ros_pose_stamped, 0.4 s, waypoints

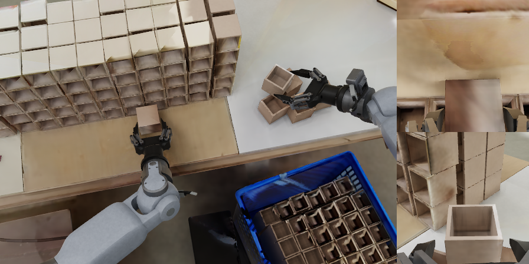R 692 -347 102, 61 61 -50, 71 -71 0, 85. L 671 33 33, 87 2 -49, -2 100 0, 67. Camera 193 -21 1136, 36 -6 -93, -18 -98 0
right_pose: {position: {x: 0.6916, y: -0.3473, z: 0.1020}, orientation: {x: -0.801, y: -0.332, z: -0.460, w: 0.189}}
right_gripper: {position: 0.0854}
left_pose: {position: {x: 0.6712, y: 0.0335, z: 0.0335}, orientation: {x: -0.010, y: 0.864, z: 0.003, w: 0.503}}
left_gripper: {position: 0.0665}

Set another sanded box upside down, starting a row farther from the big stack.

right_pose: {position: {x: 0.7027, y: -0.3372, z: 0.0918}, orientation: {x: -0.802, y: -0.332, z: -0.460, w: 0.189}}
right_gripper: {position: 0.0457}
left_pose: {position: {x: 0.6704, y: 0.0341, z: 0.0309}, orientation: {x: -0.010, y: 0.865, z: 0.002, w: 0.501}}
left_gripper: {position: 0.0863}
